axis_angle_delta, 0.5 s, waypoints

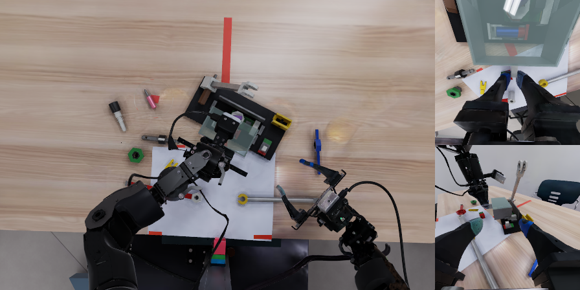R 241 -142 109, 64 77 -4, 77 -64 -1, 69. L 280 24 61, 12 -10 -99, -42 -90 4, 10. Camera 222 20 1209, 7 0 -100, 4 -100 0

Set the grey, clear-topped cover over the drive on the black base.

right position: 0.0 0.0 0.0; rotation: -0.94 0.30 0.14 0.1; gripper: 7.0
left position: 0.0 -0.3 -0.5; rotation: -0.95 -0.30 0.04 0.4; gripper: 0.0
